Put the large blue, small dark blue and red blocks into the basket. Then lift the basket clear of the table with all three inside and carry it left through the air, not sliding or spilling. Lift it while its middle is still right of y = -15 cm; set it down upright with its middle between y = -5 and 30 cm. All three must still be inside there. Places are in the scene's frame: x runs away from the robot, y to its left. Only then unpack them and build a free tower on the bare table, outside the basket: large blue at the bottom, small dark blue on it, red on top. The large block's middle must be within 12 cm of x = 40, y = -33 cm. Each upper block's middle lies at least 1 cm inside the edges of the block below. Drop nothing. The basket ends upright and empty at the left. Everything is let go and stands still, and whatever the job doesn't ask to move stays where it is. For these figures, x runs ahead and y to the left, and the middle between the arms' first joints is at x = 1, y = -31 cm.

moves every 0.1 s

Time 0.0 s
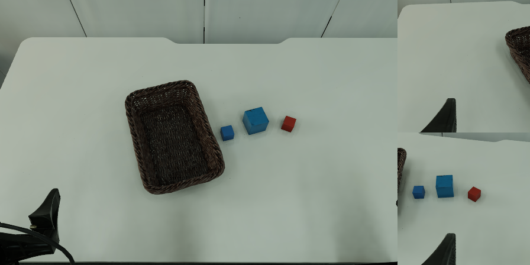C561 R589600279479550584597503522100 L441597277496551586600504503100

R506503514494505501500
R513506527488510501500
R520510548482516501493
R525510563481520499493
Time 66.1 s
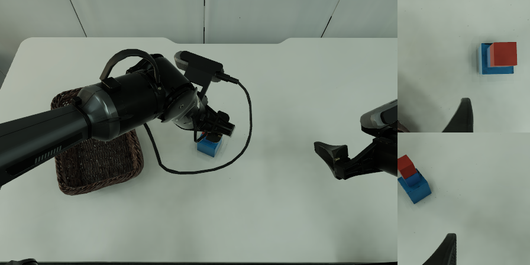C561 R568613309467566567590501543099 L504621322518592535589499455080

L497502500
L497501500
L498501500
hold
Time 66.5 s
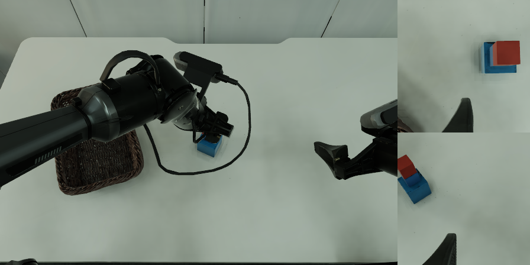C561 R568613309467566567590501543099 L504622322517592535589500455080

hold
hold
hold
hold
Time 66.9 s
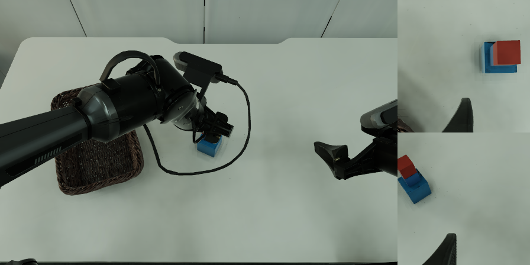C561 R568613309467566567590501543099 L504622322517592535589501455080

hold
hold
hold
hold
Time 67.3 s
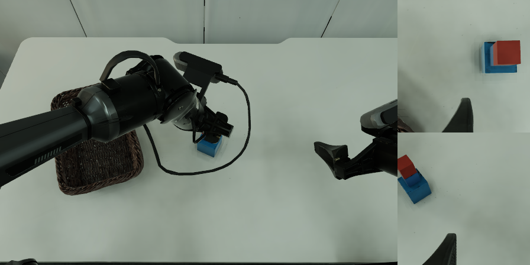C561 R568613309467566567590501543099 L504622322517592535589501455080

hold
hold
hold
hold
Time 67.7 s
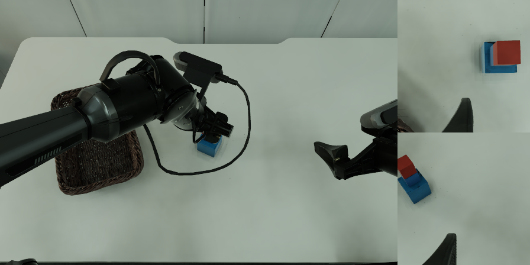C561 R568613309467566567590501543099 L504622322517592535589501455080

done
